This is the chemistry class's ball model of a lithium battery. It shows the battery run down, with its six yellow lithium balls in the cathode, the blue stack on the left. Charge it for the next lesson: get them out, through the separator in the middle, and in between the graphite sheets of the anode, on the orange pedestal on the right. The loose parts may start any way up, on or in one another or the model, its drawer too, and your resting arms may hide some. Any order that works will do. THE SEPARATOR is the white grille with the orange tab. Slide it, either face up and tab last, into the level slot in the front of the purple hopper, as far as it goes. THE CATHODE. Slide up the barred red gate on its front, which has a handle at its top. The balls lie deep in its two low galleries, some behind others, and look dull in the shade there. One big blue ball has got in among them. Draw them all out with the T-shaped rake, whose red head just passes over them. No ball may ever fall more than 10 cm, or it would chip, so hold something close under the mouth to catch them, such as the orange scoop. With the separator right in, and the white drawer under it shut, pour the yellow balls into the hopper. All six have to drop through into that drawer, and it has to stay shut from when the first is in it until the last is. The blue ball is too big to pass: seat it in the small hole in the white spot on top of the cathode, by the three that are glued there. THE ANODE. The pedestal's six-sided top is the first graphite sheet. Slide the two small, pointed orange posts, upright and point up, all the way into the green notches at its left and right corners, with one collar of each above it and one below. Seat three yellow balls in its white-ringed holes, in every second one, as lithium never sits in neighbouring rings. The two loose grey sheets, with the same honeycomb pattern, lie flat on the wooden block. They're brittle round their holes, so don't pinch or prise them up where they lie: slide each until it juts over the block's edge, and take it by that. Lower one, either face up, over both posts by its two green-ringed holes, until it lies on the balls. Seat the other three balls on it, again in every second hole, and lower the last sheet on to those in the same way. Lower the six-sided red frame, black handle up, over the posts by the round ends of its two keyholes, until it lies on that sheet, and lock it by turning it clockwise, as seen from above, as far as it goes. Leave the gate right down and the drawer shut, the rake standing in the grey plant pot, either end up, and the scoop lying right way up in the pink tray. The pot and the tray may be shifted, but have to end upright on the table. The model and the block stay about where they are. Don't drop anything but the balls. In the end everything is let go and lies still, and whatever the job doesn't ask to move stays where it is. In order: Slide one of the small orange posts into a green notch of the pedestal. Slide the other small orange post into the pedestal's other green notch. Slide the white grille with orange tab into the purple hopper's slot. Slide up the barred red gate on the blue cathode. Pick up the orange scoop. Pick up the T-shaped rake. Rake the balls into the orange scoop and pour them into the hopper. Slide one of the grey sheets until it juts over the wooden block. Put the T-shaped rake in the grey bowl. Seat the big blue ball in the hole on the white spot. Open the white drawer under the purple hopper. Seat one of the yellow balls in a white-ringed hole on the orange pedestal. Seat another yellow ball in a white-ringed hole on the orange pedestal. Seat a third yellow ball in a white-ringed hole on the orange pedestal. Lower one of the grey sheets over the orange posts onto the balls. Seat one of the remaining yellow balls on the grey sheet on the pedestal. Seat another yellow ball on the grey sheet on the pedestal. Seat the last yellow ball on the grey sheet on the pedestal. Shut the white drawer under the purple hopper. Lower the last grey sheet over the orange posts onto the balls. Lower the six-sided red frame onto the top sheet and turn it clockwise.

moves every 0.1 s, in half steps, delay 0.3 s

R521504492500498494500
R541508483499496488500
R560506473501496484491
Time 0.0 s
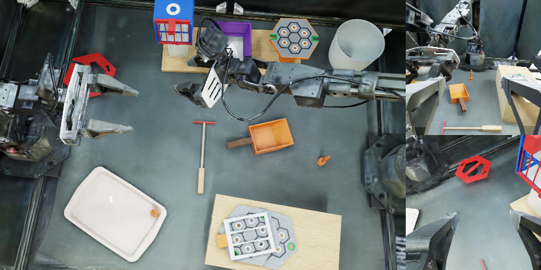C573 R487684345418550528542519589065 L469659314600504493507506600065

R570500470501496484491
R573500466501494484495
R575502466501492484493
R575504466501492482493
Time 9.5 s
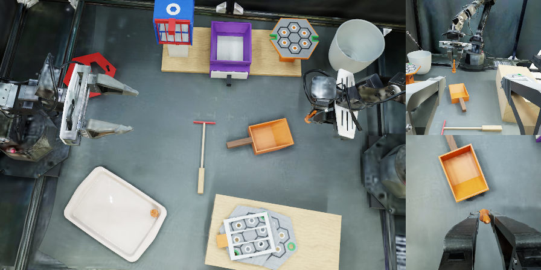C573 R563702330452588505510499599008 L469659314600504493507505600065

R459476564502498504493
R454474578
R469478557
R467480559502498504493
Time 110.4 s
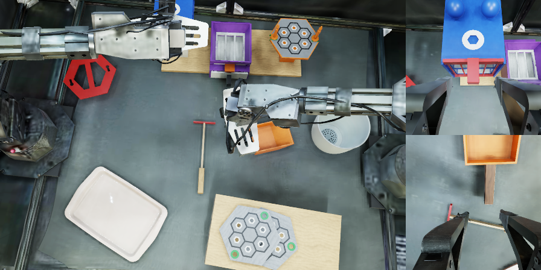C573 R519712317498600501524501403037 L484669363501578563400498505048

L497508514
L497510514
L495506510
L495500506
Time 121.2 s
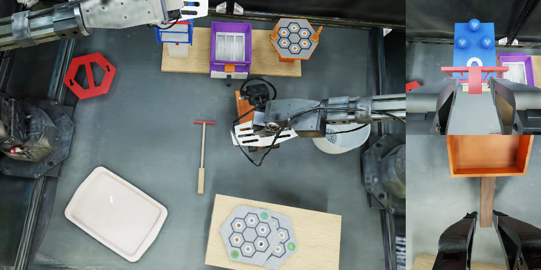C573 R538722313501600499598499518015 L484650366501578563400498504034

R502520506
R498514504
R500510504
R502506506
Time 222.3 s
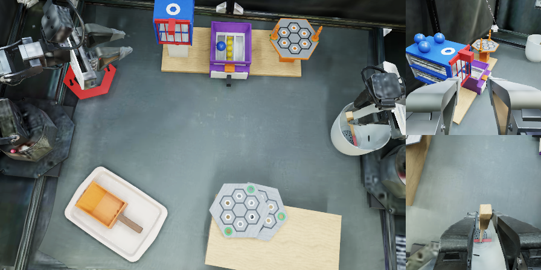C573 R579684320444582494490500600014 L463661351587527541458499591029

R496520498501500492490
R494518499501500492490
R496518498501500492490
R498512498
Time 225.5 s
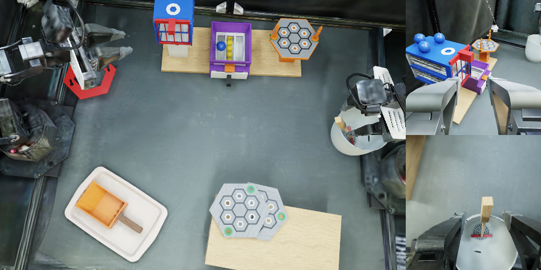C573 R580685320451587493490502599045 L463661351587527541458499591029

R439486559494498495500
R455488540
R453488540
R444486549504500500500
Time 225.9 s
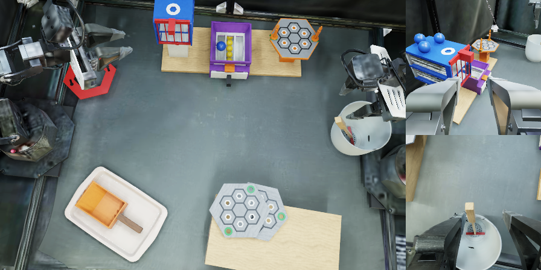C573 R574680328455588488489508599045 L463661351587527541458499591029

R435486558504502500500
R451488540
R451486540504502502495
R444486549506502501495
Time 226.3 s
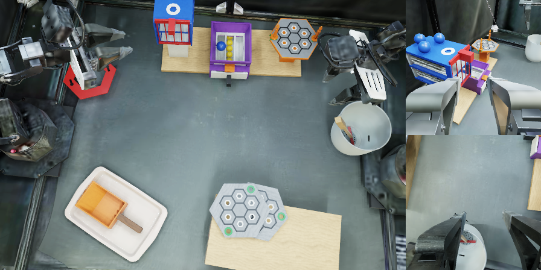C573 R565680335457589487489509599045 L463661351587527541458499591029

R434486556506504501500
R449486540506502503500
R449490540506504503500
R444492547506504503500
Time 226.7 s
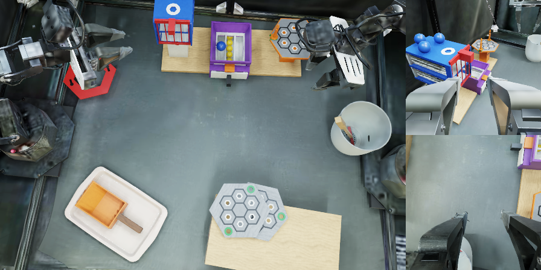C573 R558680342457589488490509599041 L463661351587527541458499591029

R432494554506506503500
R449490540506504503500
R451494540506504503500
R445500545506504503500
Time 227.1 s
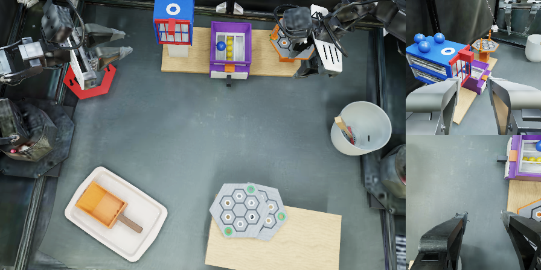C573 R547682351457590490494508599041 L463661351587527541458499591029

R434504554506506503500
R451496538506504503500
R451496538506504505500
R443500543508506505500
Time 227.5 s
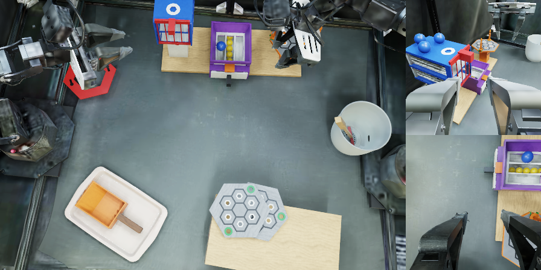C573 R539685358457590492497508600041 L463661351587527541458499591029

R434504554508508505500
R449494536508504505500
R451494538509504507500
R444496547509506507500
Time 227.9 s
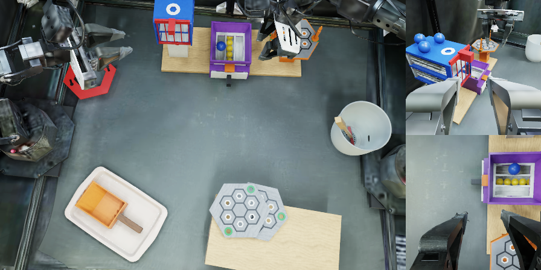C573 R532689365456590494500507600041 L463661351587527541458499591029

R434500552509508509500
R449490536509504507500
R453490534511504507500
R453494534511504509500
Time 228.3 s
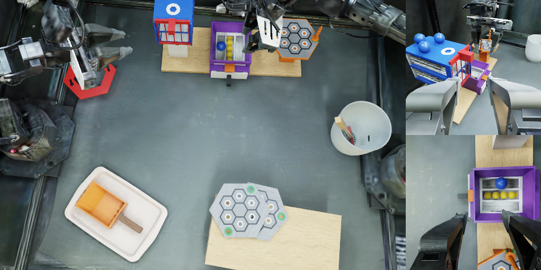C573 R524693372455589496503505600041 L463661351587527541458499591029

R452496532511506509500
R458488530509504509500
R466480521509504507500
R475482512507502507500
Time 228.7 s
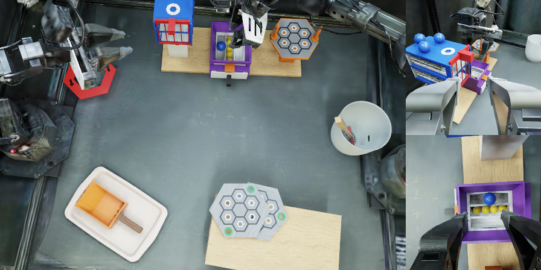C573 R517698378454589500506503600041 L463661351587527541458499591029

R482484505506500505500
R488486505506500505500
R486480503507498507500
R490486501506498505500
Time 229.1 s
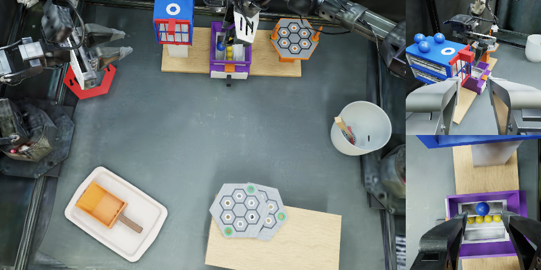C573 R514702381453588502508502600041 L463661351587527541458499591029

R492488501504500504500
R492488499504500504500
R494486497504498504500
R494476499506498505500
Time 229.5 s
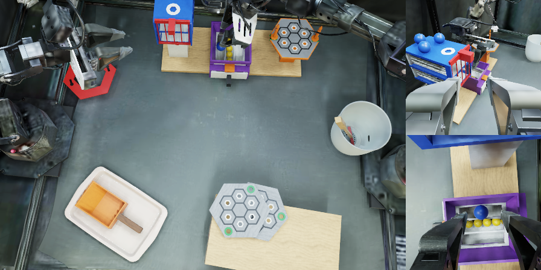C573 R513704382452588502508502600041 L463661351587527541458499591029

R492472497506498505500
R492472497504500504500
R494468499504500504500
R494470499504498504500
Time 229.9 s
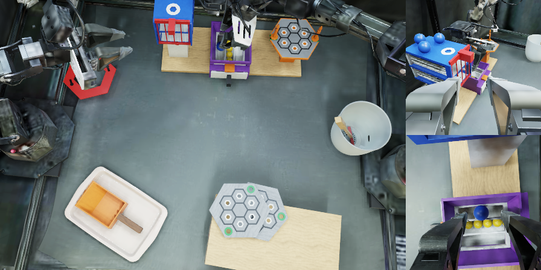C573 R513706382452588502508502600041 L463661351587527541458499591029

R492470499504498504500
R496472500504500504500
R496478502
R498486502
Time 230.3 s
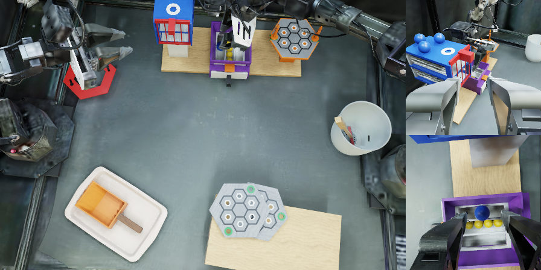C573 R513706381452588502508502600041 L463661351587527541458499591029

R496492504
R498496502
R498496502
hold
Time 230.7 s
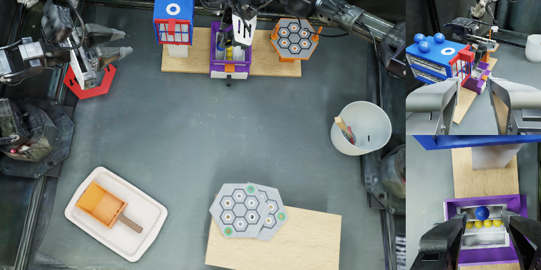C573 R512703381451587503507500600041 L463661351587527541458499591029

hold
R500516498
R500528498
R500530498
R504540496
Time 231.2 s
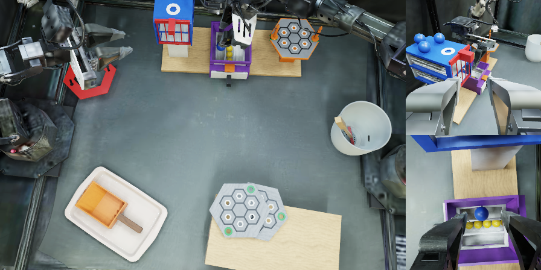C573 R512703382451587504508500600041 L463661351587527541458499591029

R505548494
R505554492
R507550491496500494500
R505540492496500494500
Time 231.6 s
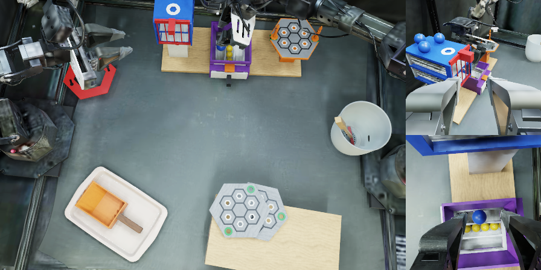C573 R511704382449586506508498600041 L463661351587527541458499591029

R507538489496500494500
R507532493496500496500
R507530491496500494500
R507530491496500494500
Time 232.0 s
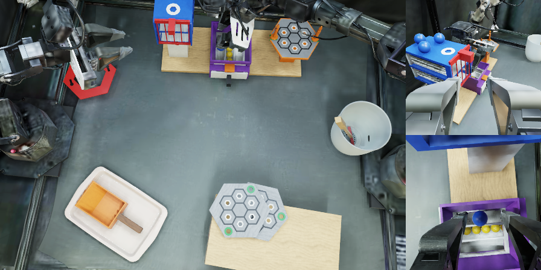C573 R511706382449586506508498600041 L463661351587527541458499591029

R508524495
R506524496
R502520498
R500514500
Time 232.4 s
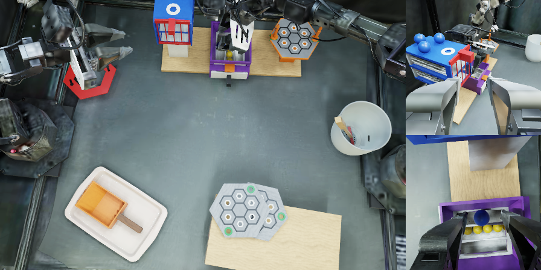C573 R511709382450586505508499600041 L463661351587527541458499591029

R500514500
R500516500
R498512500
R500510500
